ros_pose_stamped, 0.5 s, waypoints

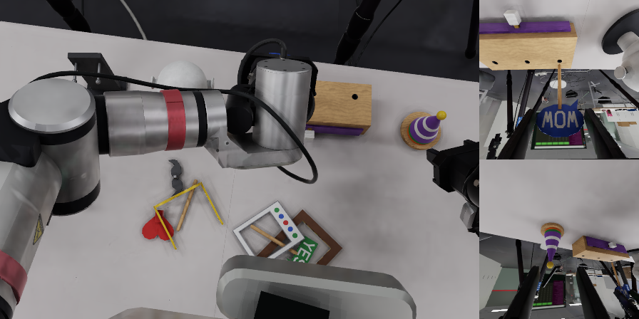R 388 -315 144, 56 21 -80, -36 93 0, 53. L 483 -7 186, 62 3 -78, -4 100 0, 73. Camera 129 11 934, 24 3 -97, 13 -99 0
right_pose: {position: {x: 0.3882, y: -0.3148, z: 0.1442}, orientation: {x: -0.172, y: 0.932, z: 0.055, w: 0.313}}
right_gripper: {position: 0.0532}
left_pose: {position: {x: 0.4830, y: -0.0068, z: 0.1856}, orientation: {x: -0.020, y: 0.945, z: 0.007, w: 0.328}}
left_gripper: {position: 0.0728}

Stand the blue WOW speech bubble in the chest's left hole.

right_pose: {position: {x: 0.3882, y: -0.3147, z: 0.1441}, orientation: {x: -0.172, y: 0.932, z: 0.055, w: 0.313}}
right_gripper: {position: 0.0540}
left_pose: {position: {x: 0.4821, y: -0.0051, z: 0.1772}, orientation: {x: -0.030, y: 0.945, z: 0.004, w: 0.325}}
left_gripper: {position: 0.0315}
